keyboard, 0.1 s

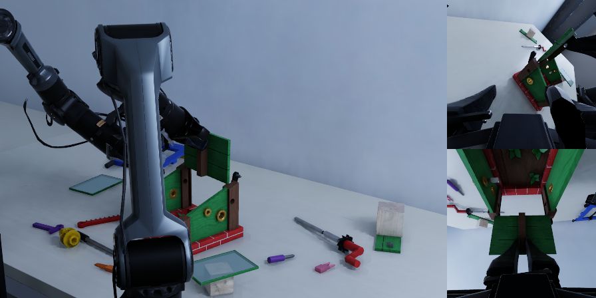R -49 400 1282, 57 66 50, -65 -1 76, 14. L -162 485 1390, 80 51 -31, -4 -47 -88, 100. Camera 577, 0 31 95, 100 0 0

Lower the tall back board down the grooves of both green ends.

R> x14
